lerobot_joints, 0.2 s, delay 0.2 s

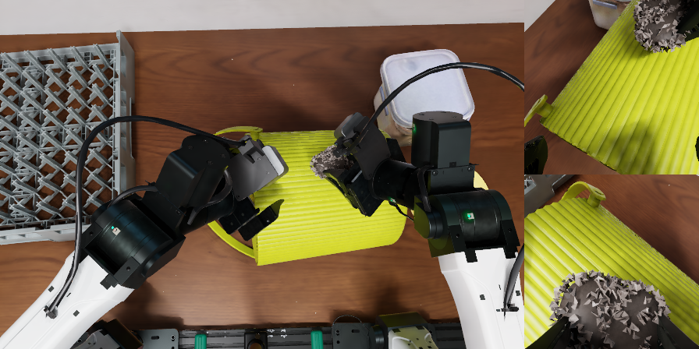R joints 6 65 68 -54 -31 -30, 279 -141 284, 48 56 -68, 73 -68 -5, 44. L joints -43 73 72 -41 9 14, 256 -17 297, 45 -60 -66, -85 -53 -10, 91. Camera 66 -15 885, 32 -1 -95, -3 -100 0
{"right_j1.pos": 6.1, "right_j2.pos": 65.4, "right_j3.pos": 67.6, "right_j4.pos": -54.5, "right_j5.pos": -31.2, "right_j6.pos": -29.6, "right_grip.pos": 48, "left_j1.pos": -42.8, "left_j2.pos": 73.2, "left_j3.pos": 71.9, "left_j4.pos": -41.2, "left_j5.pos": 8.9, "left_j6.pos": 14.2, "left_grip.pos": 100}

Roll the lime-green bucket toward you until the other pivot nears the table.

{"right_j1.pos": 22.3, "right_j2.pos": 67.8, "right_j3.pos": 67.1, "right_j4.pos": -47.7, "right_j5.pos": -23.4, "right_j6.pos": -19.0, "right_grip.pos": 41, "left_j1.pos": -29.9, "left_j2.pos": 61.1, "left_j3.pos": 62.3, "left_j4.pos": -44.7, "left_j5.pos": 19.1, "left_j6.pos": 23.3, "left_grip.pos": 100}
